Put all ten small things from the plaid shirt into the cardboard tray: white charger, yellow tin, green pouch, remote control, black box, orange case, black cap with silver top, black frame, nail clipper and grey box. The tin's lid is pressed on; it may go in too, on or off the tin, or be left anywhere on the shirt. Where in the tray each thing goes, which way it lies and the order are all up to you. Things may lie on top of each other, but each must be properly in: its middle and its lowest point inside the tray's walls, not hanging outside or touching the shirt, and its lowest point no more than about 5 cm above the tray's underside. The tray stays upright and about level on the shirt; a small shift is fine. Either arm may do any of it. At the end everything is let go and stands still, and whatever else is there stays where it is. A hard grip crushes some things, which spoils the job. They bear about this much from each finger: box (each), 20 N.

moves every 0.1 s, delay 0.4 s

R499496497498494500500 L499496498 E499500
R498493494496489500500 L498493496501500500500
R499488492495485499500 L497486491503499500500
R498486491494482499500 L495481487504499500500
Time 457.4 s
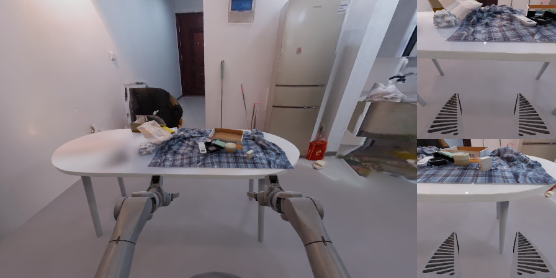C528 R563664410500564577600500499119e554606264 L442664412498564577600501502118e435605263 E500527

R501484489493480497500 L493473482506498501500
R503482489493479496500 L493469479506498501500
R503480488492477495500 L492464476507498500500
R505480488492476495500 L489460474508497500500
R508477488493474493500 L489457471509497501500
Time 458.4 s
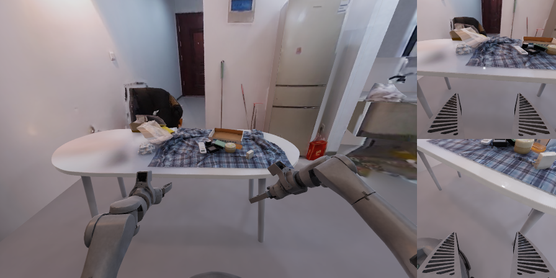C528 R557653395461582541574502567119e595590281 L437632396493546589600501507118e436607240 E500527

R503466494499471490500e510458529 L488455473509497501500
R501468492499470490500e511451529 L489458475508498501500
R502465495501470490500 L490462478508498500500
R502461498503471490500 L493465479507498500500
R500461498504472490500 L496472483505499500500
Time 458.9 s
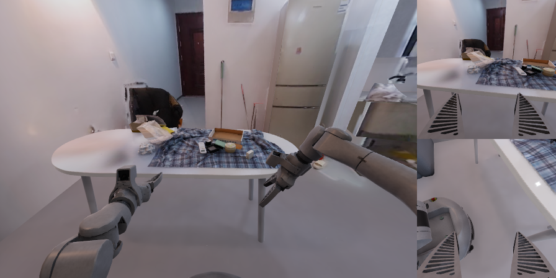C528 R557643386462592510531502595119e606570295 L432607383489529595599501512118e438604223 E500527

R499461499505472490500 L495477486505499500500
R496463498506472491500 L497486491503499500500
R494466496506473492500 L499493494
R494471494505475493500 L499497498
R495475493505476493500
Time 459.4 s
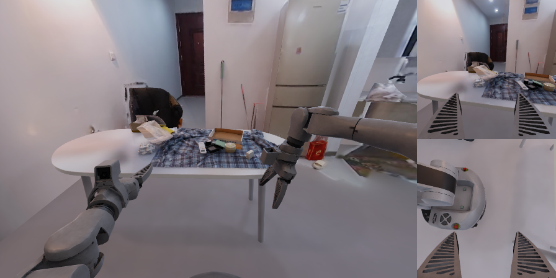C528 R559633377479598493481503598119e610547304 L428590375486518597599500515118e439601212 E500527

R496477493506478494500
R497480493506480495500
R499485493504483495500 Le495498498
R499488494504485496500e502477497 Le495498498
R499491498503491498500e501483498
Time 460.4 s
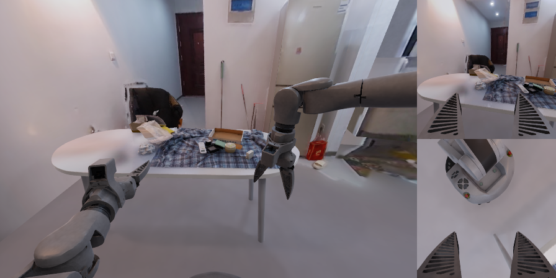C528 R556617370500600500427500568119e612523306 L428589373485517597599500515118e438600210 E500527

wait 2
B505499501
B510497504
B514496506
B518494507
B520493508
B521492508
B521492508
B522492508
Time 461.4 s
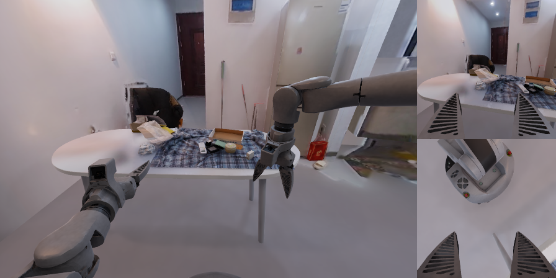C527 R559616373500600500426500567119e615521310 L430587374484517597599500516118e443599211 E500527

B522492509
B522493509
B522493509
B522493508
B521492508
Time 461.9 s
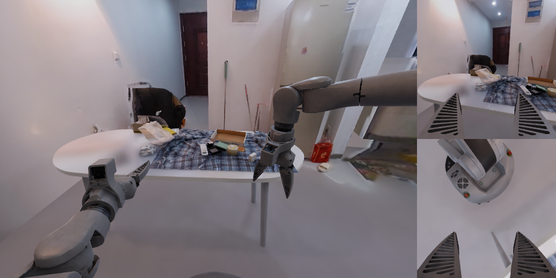C528 R558618372500600500426500567119e614524308 L430590373484517597599500516118e442601210 E500527

B521492508
B521492508
B521492508
B522492509
B522492509
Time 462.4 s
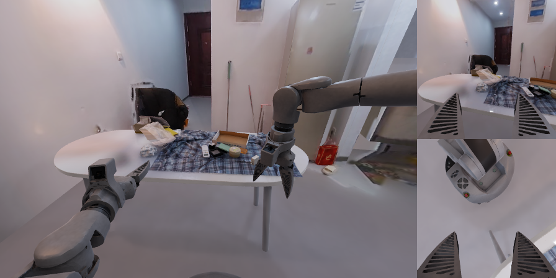C527 R559611374500600500427500568119e615517310 L431583377485517597599500515118e441594214 E500527

B522492509
B522492508
B522492508
B521493508
B521493508
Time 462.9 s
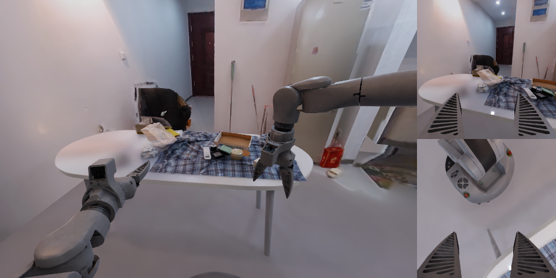C526 R558613375500600500425500566119e615519313 L429585375482517597598500518118e445596212 E500527

B521493508
B521492509
B522492509
B522492509
B522492508
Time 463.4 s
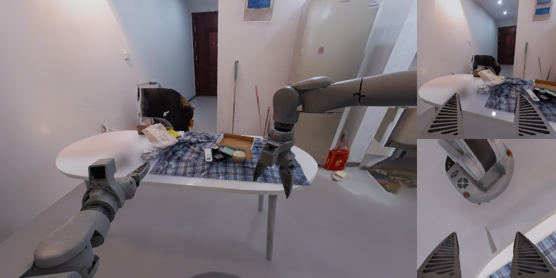C527 R557615371500600500426500568119e613521308 L429587373484517597599500516118e441598210 E500527

B522492508
B521492508
B521492509
B521492508
B521492509
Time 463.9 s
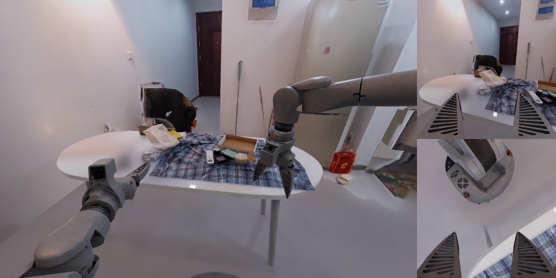C527 R558616375500600500427500568119e613521311 L430587378485517597599500515118e440599214 E500527

B522492508
B522492508
B522492509
B522492508
B521492508
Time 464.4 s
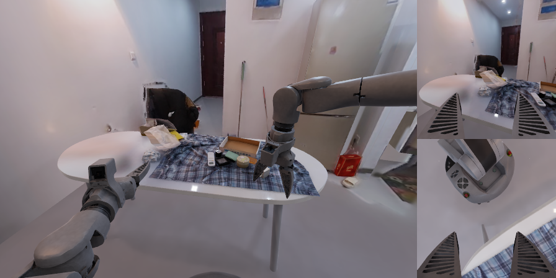C527 R553616373500600500426500567119e610521310 L425587374483517597599500517118e438599211 E500527

B521492509
B521492509
B521492509
B521492508
B521492508
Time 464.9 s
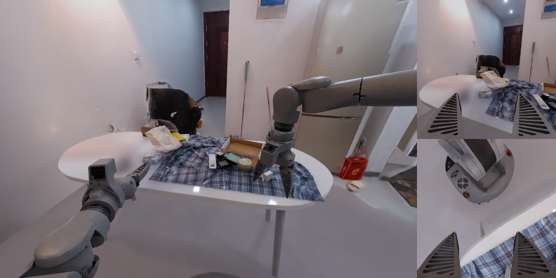C527 R554613371500600500426500568119e610518308 L426584373484517597599500516118e438596210 E500527

B522492508
B522492508
B522492508
B522492509
B521492509
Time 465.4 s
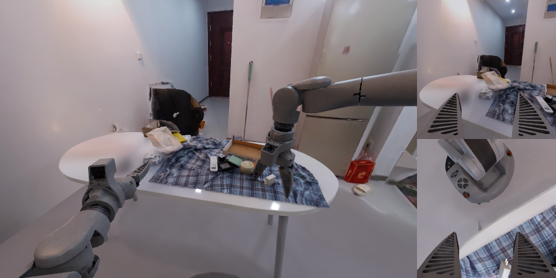C527 R559615369500600500427500568119e615521306 L431587372485517597599500516118e442598209 E500527

B521492509
B521492508
B521492508
B521492508
B521492509
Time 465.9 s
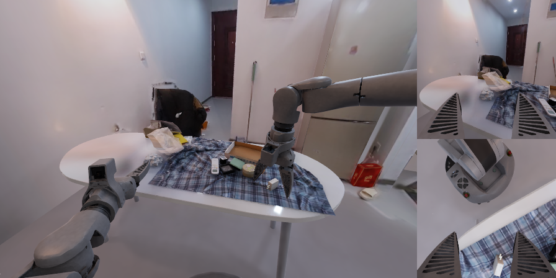C528 R557613371500600500426500567119e613519307 L429585372484517597599500516118e441596209 E500527

B521492509
B521492509
B522492508
B522492508
B522492508
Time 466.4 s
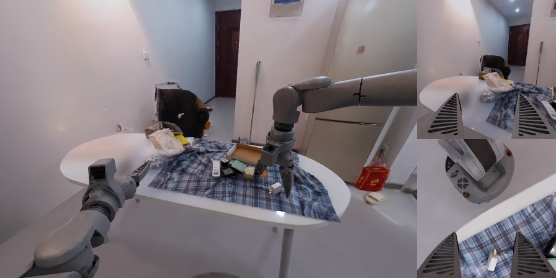C527 R557616373500600500426500567119e613522309 L429588374484517597599500516118e441599211 E500527

B522492508
B521492509
B521492508
B521492509
B521492508
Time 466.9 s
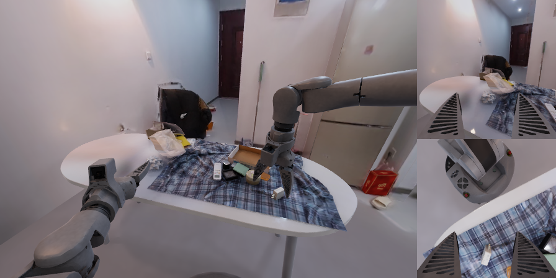C526 R557614368500600500426500568119e613520304 L428586370484517597599500516118e440597207 E500527

B521492508
B521492508
B521491509
B521491509
B521491509
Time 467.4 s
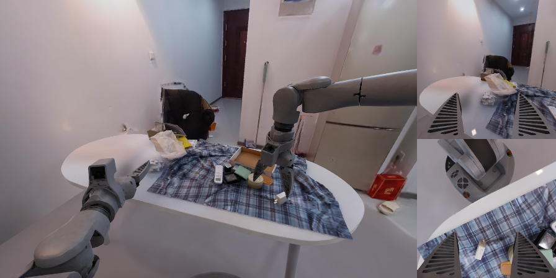C527 R558616373500600500427500568119e613521309 L429587376485517597599500515118e440599213 E500527

B521492508
B521492508
B521492508
B521492509
B522492509
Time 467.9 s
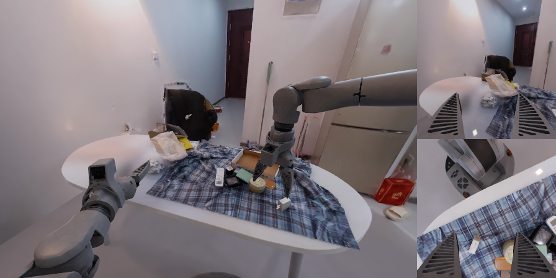C528 R557617372500600500426500568119e613523309 L429589374484517597599500516118e441600211 E500527

B522492508
B522492508
B521491508
B521491508
B521491508
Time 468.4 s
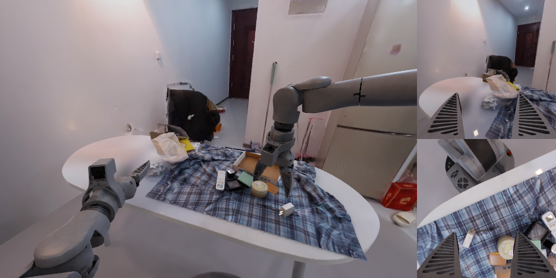C527 R556617375500600500427500568119e612523311 L428589378485517597599500515118e438601215 E500527

B521492508
B521492509
B521492509
B521492509
B521492508
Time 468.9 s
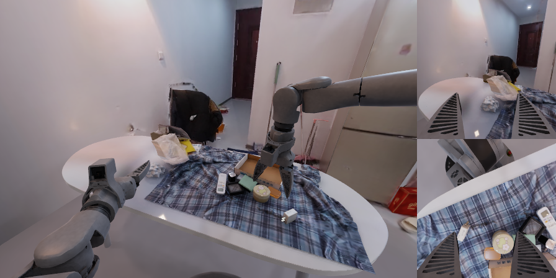C527 R559616373500600500426500567119e615522310 L430588374484517597599500517118e444599211 E500527

B521492508
B521492508
B521492509
B521492508
B522492508
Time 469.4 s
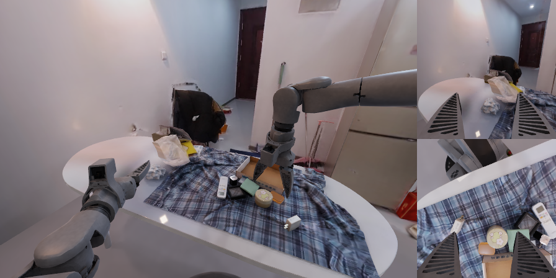C527 R559616377500600500427500568119e615521313 L430587379485517597599500516118e442599216 E500527

B522492508
B522492509
B522492509
B521492509
B521493508
